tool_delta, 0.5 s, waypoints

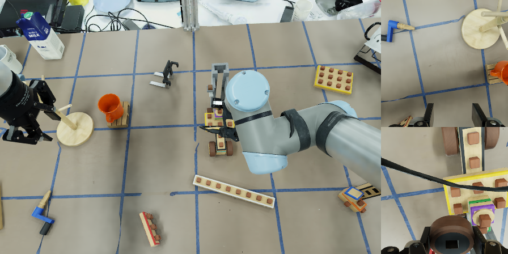R 102 664 363, 5 92 38, -99 0 14, 51. L -346 493 233, 0 100 0, 15 0 99, 49. Camera 802, -5 91 42, 100 5 0

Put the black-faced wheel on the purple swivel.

R500518499498501495460 L500500500500500500501
